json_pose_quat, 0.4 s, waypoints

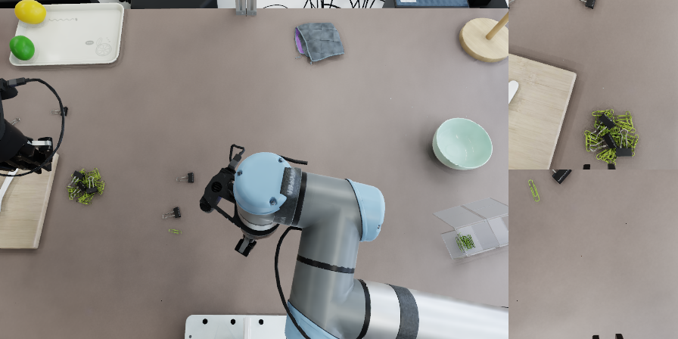R 296 -23 89, 0 0 -100, 86 -52 0, 18. L 422 427 143, 0 0 -100, 25 -97 0, 18. Camera 181 -11 785, 34 -1 -94, -1 -100 1
{"right": {"position": [0.296, -0.023, 0.089], "rotation": [0.000, -0.871, -0.491, 0.001], "gripper": 0.018}, "left": {"position": [0.422, 0.427, 0.143], "rotation": [0.001, -0.992, -0.127, -0.002], "gripper": 0.018}}

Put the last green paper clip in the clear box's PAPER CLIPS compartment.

{"right": {"position": [0.302, 0.148, 0.058], "rotation": [-0.001, -0.794, -0.607, 0.002]}, "left": {"rotation": [0.001, -0.992, -0.128, -0.001]}}
